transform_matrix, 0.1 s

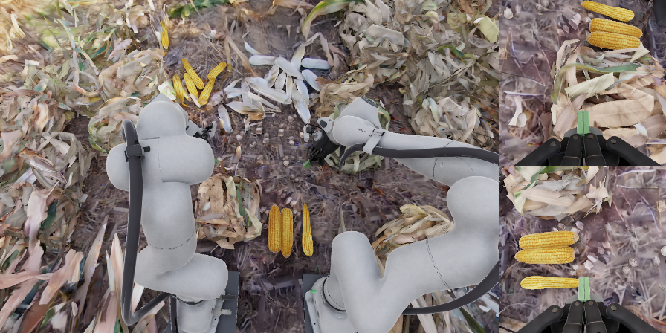R 471 -162 278, -21 48 -86, 97 -1 -24, 0. L 486 226 263, -24 -57 -78, -95 0 30, 1. Camera -154 38 1245, 53 3 -85, 4 -100 -1
right matrix: 0.120 0.971 -0.205 0.471 0.880 -0.009 0.476 -0.162 0.460 -0.238 -0.855 0.278; gripper: 0.000
left matrix: 0.170 -0.955 -0.244 0.486 -0.821 -0.001 -0.571 0.226 0.545 0.297 -0.784 0.263; gripper: 0.001

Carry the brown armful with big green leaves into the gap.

right matrix: 0.195 0.938 -0.286 0.410 0.864 -0.027 0.503 -0.096 0.464 -0.345 -0.816 0.259
left matrix: 0.203 -0.919 -0.339 0.420 -0.815 0.032 -0.578 0.289 0.542 0.394 -0.743 0.255; gripper: 0.000
